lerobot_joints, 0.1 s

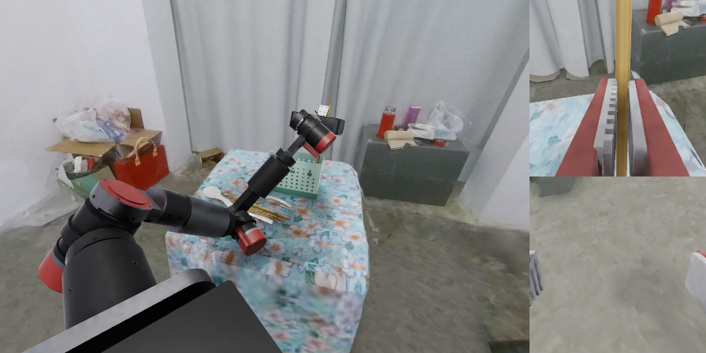R joints 112 -79 -85 -76 17 54 -9, 601 -389 -164, 72 2 -69, 0 -100 -3, 70. L joints -136 -78 102 -96 19 79 -30, 723 576 268, 84 43 -33, 46 -89 -1, 5. Torso joints 132. Base. Head 53 31. Camera 76 42 550, 51 69 -51, 81 -59 1
{"right_j1.pos": 111.8, "right_j2.pos": -78.7, "right_j3.pos": -85.3, "right_j4.pos": -76.4, "right_j5.pos": 16.6, "right_j6.pos": 53.6, "right_j7.pos": -8.5, "right_grip.pos": 100, "left_j1.pos": -135.5, "left_j2.pos": -77.8, "left_j3.pos": 102.0, "left_j4.pos": -96.1, "left_j5.pos": 18.9, "left_j6.pos": 78.6, "left_j7.pos": -29.5, "left_grip.pos": 7, "t1.pos": 132.0, "forward.pos": 0.0, "left.pos": 0.0, "turn_left.pos": 0.0, "pan.pos": 52.6, "tilt.pos": 30.7}

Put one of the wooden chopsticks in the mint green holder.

{"right_j1.pos": 111.8, "right_j2.pos": -78.7, "right_j3.pos": -85.3, "right_j4.pos": -76.4, "right_j5.pos": 16.6, "right_j6.pos": 53.6, "right_j7.pos": -8.5, "right_grip.pos": 100, "left_j1.pos": -133.7, "left_j2.pos": -77.9, "left_j3.pos": 101.9, "left_j4.pos": -96.7, "left_j5.pos": 19.5, "left_j6.pos": 77.6, "left_j7.pos": -30.1, "left_grip.pos": 0, "t1.pos": 132.0, "forward.pos": -0.1, "left.pos": 0.0, "turn_left.pos": 0.0, "pan.pos": 52.5, "tilt.pos": 30.7}
